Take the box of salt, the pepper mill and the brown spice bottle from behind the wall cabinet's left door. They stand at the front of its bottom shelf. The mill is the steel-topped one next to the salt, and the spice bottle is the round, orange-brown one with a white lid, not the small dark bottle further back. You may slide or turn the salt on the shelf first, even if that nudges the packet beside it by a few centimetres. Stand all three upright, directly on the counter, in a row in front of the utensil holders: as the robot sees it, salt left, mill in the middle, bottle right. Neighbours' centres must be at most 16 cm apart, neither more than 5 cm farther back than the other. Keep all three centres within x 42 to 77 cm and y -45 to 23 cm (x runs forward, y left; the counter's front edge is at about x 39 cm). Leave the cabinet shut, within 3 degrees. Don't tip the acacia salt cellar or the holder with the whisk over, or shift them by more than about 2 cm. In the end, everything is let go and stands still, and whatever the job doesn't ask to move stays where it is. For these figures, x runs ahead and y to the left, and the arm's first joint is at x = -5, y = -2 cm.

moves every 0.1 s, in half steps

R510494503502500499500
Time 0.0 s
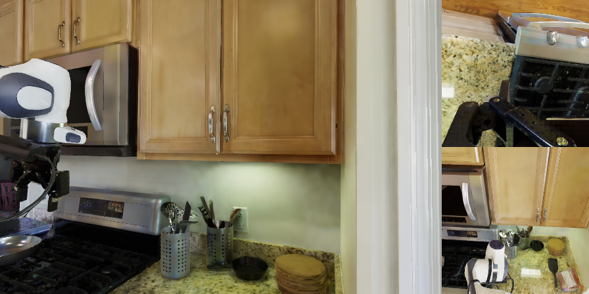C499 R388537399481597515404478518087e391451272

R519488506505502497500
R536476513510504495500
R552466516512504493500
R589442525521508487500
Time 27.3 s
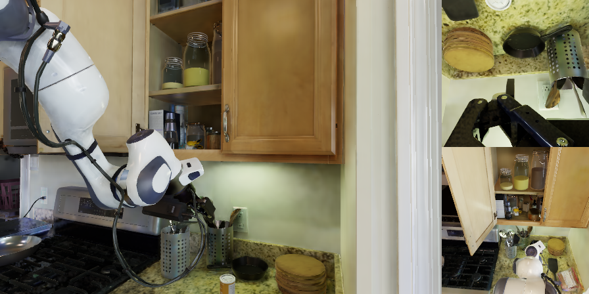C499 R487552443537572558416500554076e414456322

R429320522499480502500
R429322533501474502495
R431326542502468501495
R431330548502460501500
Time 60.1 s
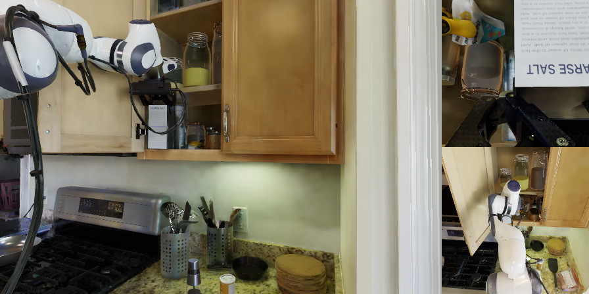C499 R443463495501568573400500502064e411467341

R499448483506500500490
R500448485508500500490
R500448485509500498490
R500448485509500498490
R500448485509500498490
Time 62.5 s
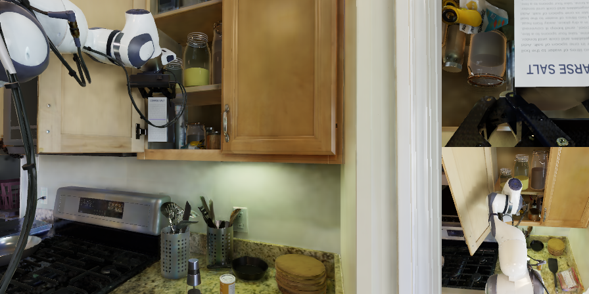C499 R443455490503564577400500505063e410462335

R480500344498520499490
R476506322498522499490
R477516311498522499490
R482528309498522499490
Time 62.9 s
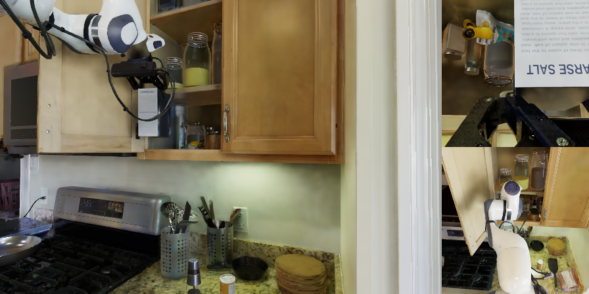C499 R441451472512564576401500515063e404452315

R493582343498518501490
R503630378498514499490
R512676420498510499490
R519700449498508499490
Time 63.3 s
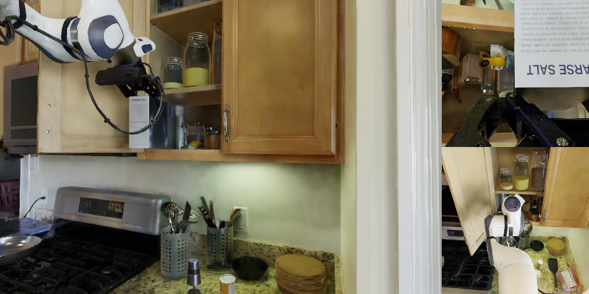C499 R441466458516564575402499522063e401449298

R524706461499508498490
R529698465499508498490
R529686465501506498490
R528678469501506498490
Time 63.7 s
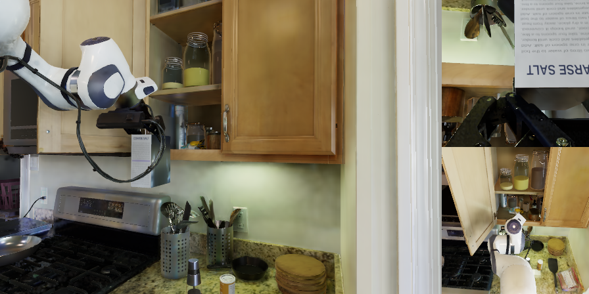C499 R444496456519565574403499525063e401449298

R528674477501506498490
R528676483
R527674494502504499490
R527674502501504498490
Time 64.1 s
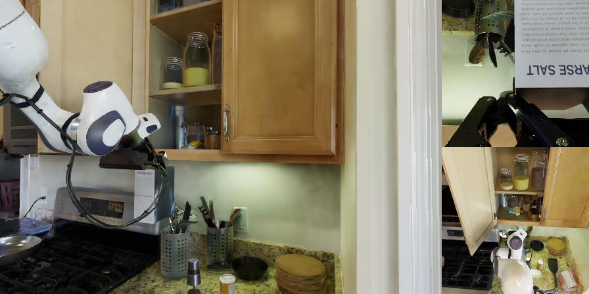C499 R448523455520565573404498528063e403450307

R524664511499504496490
R516618511
R518616518
R525622522
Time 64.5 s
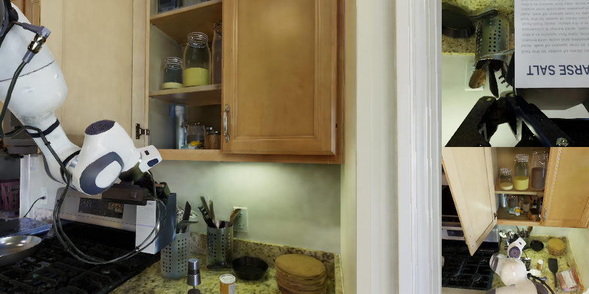C499 R449546458522566572405498530063e407455322

R531638530501500496490
R530642532
R523636534501500496490
R514616529
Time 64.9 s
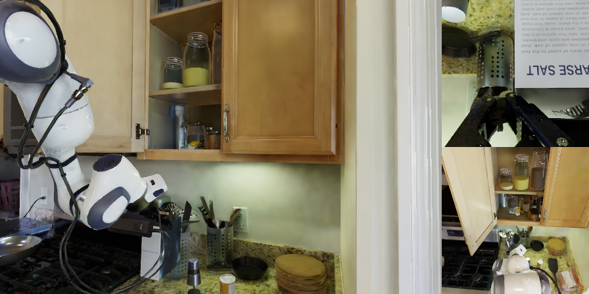C499 R453569461523567571405498533063e416464335

R511598524502498494490
R507584517502496494490
R505574510502496492490
R503556505502496492490e510538536
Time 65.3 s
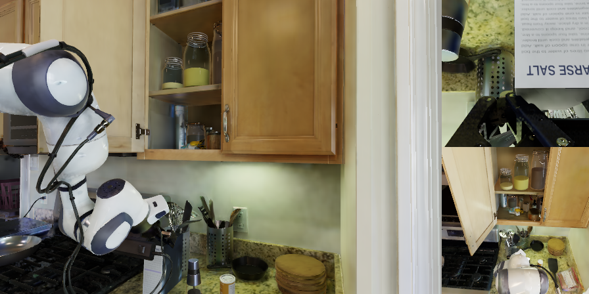C499 R454584464523567571406497533063e421473345

R501540502502496492490
R500524500502496494490
R498516499502496494490
R495512494502496494490
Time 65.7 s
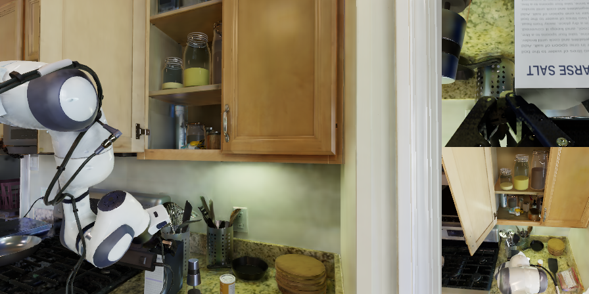C499 R454590464523567571406498533063e423478349

R494512492502496494490
R492514485500496494490
R490520478499496496490
R490518478
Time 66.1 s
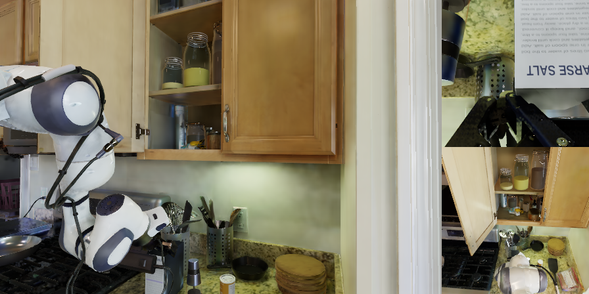C499 R454591465524565572406498533063e423479350

R490518478497496497490
R490516478497496497490
R490516478494496498490
R490516478494496498490
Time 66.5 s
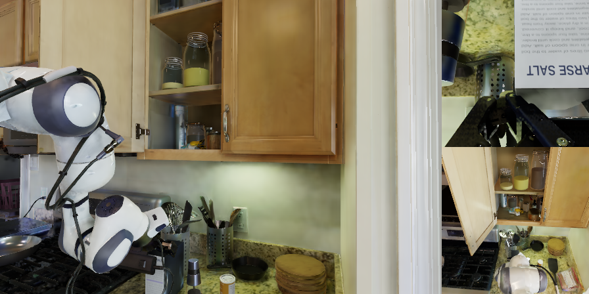C499 R454591465524564573406498533063e423479350

R490516478494496498490
R490516478494496498490
R492516479
R494516479
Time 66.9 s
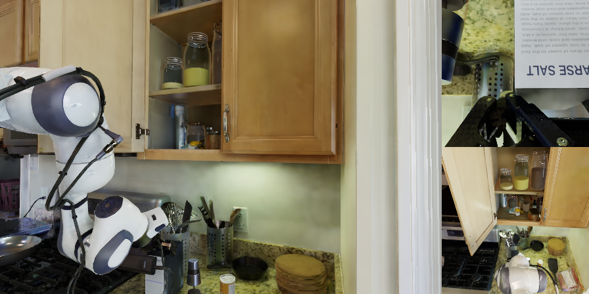C499 R454591465524564573405500531063e423479351

R496514478
R496514478
R498514480
R499514483
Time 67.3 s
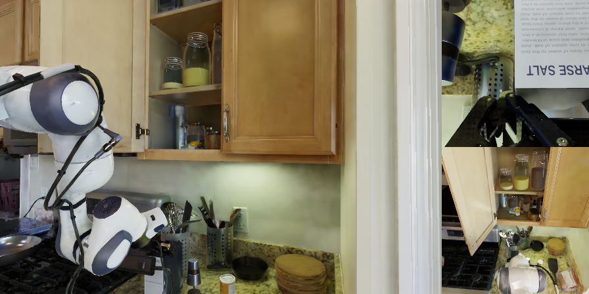C499 R453591463524564573405500531063e423479350

R500514487
R499514489
R500514492
R500514494
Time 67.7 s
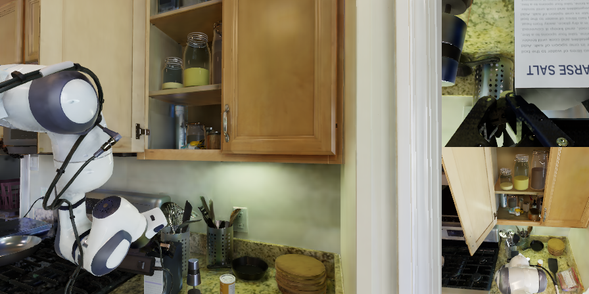C499 R453591463524564573405500531063e423478350

R500514494
R500514494
R500514494497500503523
R500514494497500503523
R500514494497500503523
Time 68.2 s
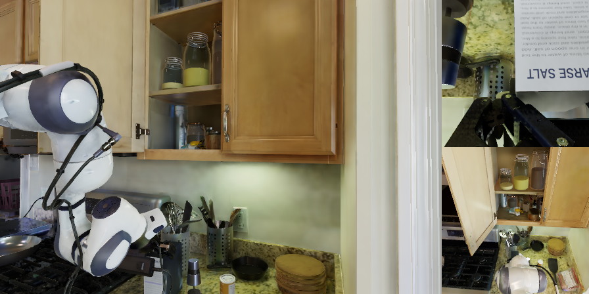C499 R453592462524565572405500531074e423478350

R501510498498500501517
R497482491496500501508
R492458479496500501500
R484430456491500502500
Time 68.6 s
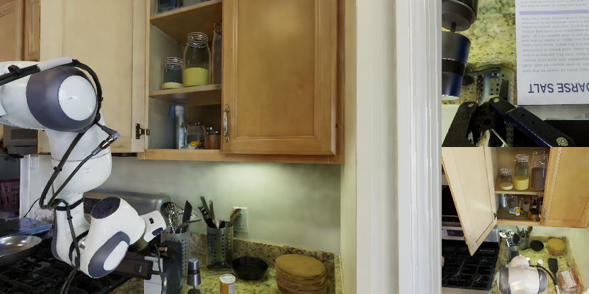C499 R452593458523568570405500531087e422476348

R478406435487500502500
R472386420484498504460
R466374412482496505460
R458356404479494506460
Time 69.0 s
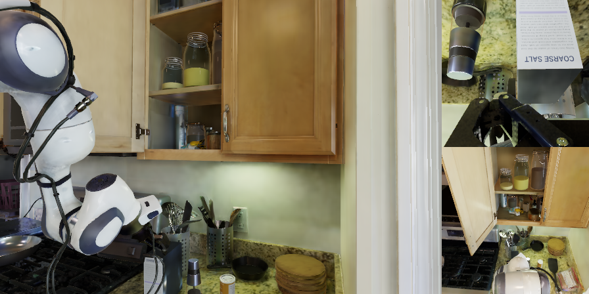C499 R449581448520575563404500530069e415463334

R452340396475492507460
R444326393475490505460
R439318392477490506460
R427316397484494504460
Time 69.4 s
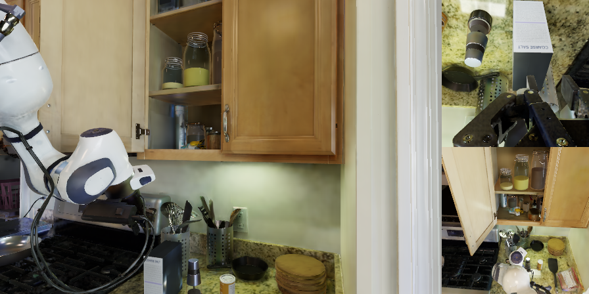C499 R442560433514584552403500526029e402451308

R416320404489498501466
R404326417499506498476
R395332427506514493486
R387338437514522489500
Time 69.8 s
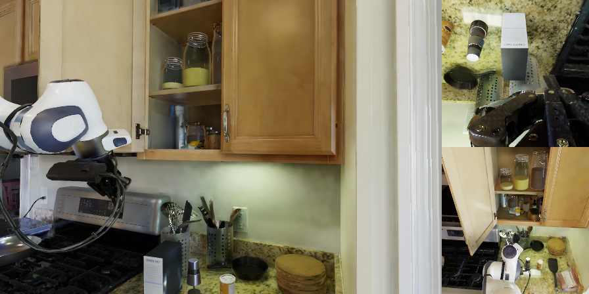C499 R428537421514587548404499529000e386451282

R386342443519528487500
R385342445521530485500
R385340446524532484500
R384338448524534482500
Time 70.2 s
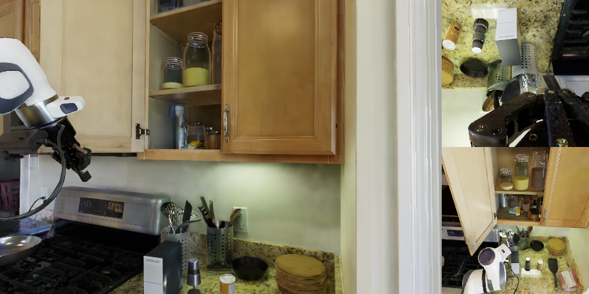C499 R410517411526582551410501544000e370460263

R383336452524534482500
R379332457524532482500
R376330461525532485500
R370330475525532485500
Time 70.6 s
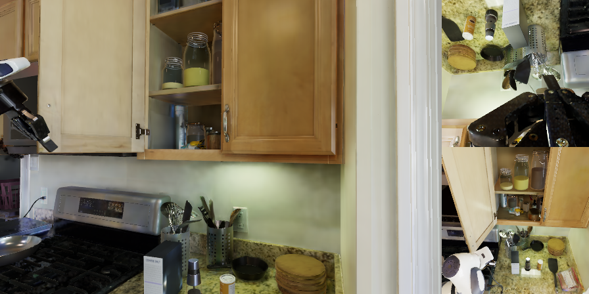C499 R394497402541574553420501560000e357473251

R365330491524534482500
R361334525523536478500
R359340554524538476500
R361350586522538475500
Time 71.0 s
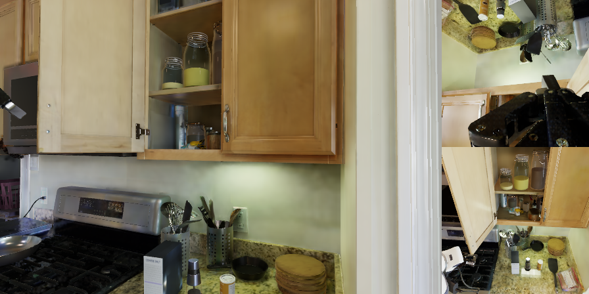C499 R377477401560562550435501576000e346480257

R364358605520536477500
R385372624517532478500
R402382638516528482500e462488723
R442404643512520489500
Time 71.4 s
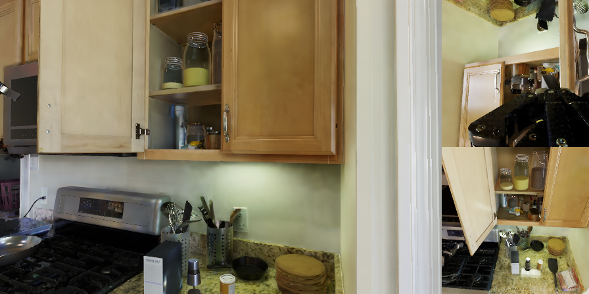C499 R365464415578548539454502589000e334483282

R471420644508512494500
R493434640507506498500
R501440634506502500500
R497444614506496502500
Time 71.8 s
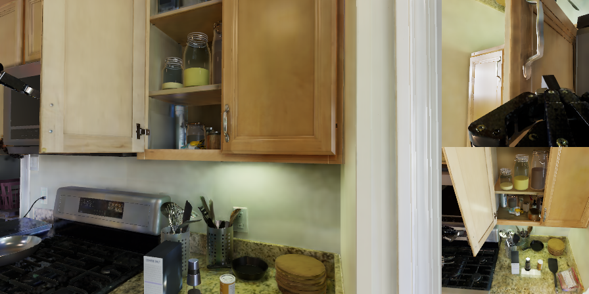C499 R369460433585543531465502594000e334484306

R495448594503494503500
R475454561503490505500
R457458537502486507500
R450462520502484507500
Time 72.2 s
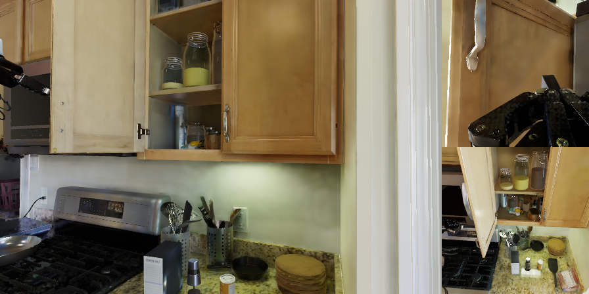C499 R373458441587541528468502595000e338484318

R447466515502484507500
R452470515502484507500
R457472516502484507500
R464472516502486507500
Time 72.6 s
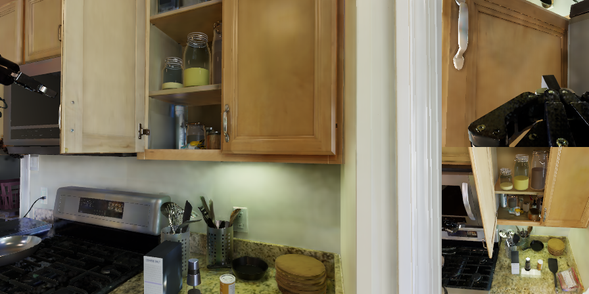C499 R370456441585543531466501594000e339483318

R471476512503488505500
R476484510501492502500
R484494506
R491500503
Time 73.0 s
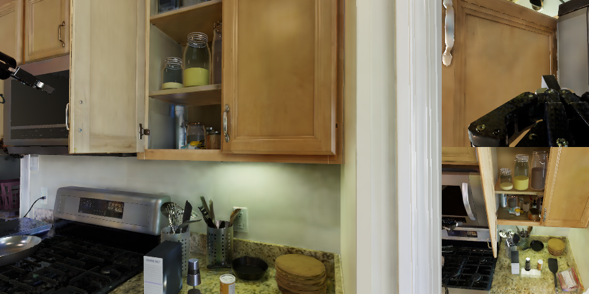C499 R367453443583544535462499592000e341480319

R498504501
R500504500
hold
hold
